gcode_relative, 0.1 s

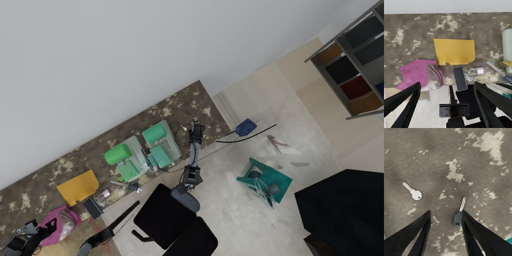R 339 -652 62, 36 -17 -92, -41 -91 0, 56. L 277 441 315, 46 -1 -89, -1 -100 1, 98. Camera 209 -545 1419, 12 -7 -99, -51 -86 0

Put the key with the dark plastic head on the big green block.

T1 G91 G1 X-4.5 Y-2.2 Z-0.8 A-0.1 B-0.4 C-1.4 S56.4
